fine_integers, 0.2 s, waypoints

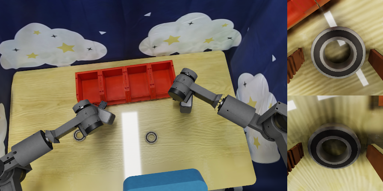R 451 -193 22, -4 -12 -99, 97 -24 -1, 68. L 437 181 21, 14 -9 -99, -51 -86 0, 68. Camera 145 35 1051, 33 -4 -94, -12 -99 0
45062,-19347,2170,24122,18855,-1618,6800,43702,18051,2072,29776,-8087,2522,6800

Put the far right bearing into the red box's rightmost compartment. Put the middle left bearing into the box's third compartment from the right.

45033,-19349,1962,24136,18834,-1631,6800,43747,18044,1959,29739,-8228,2525,6800
